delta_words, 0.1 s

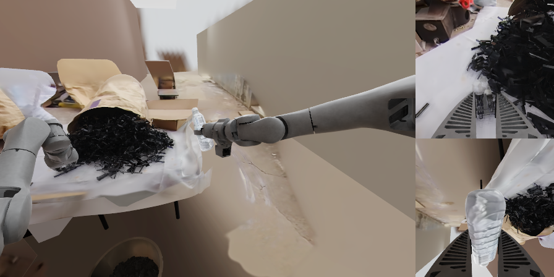R -28 322 706, -42 37 83, -90 -5 -44, 60. L -671 472 642, -51 72 47, 68 0 73, 42. Base. Camera 490, 0 46 89, 100 1 0

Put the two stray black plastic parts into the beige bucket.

R right 0 close 11 L left 1 near 1 tipaway 0 close 9
